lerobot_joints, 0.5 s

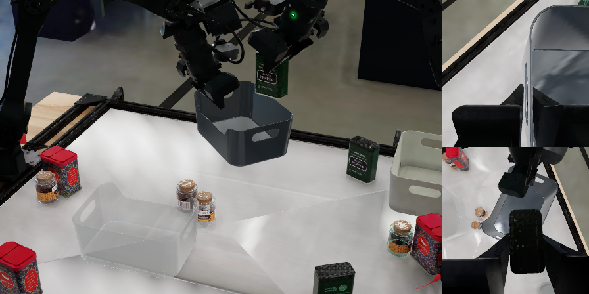R joints -21 109 120 -77 -2 -3, 150 -56 270, 11 41 -90, 95 -30 -2, 32. L joints 30 109 89 -49 -4 -16, 233 83 129, 24 -29 -93, -69 -73 5, 2. Camera -969 -361 762, 81 30 -50, 34 -94 0
{"right_j1.pos": -20.9, "right_j2.pos": 108.7, "right_j3.pos": 120.5, "right_j4.pos": -77.2, "right_j5.pos": -1.9, "right_j6.pos": -3.0, "right_grip.pos": 40, "left_j1.pos": 30.2, "left_j2.pos": 109.0, "left_j3.pos": 89.3, "left_j4.pos": -49.2, "left_j5.pos": -4.0, "left_j6.pos": -16.0, "left_grip.pos": 2}

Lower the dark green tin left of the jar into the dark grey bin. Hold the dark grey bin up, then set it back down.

{"right_j1.pos": -16.3, "right_j2.pos": 106.5, "right_j3.pos": 106.1, "right_j4.pos": -64.9, "right_j5.pos": 5.1, "right_j6.pos": 10.1, "right_grip.pos": 0, "left_j1.pos": 28.1, "left_j2.pos": 113.8, "left_j3.pos": 100.2, "left_j4.pos": -55.5, "left_j5.pos": -3.9, "left_j6.pos": -17.3, "left_grip.pos": 0}
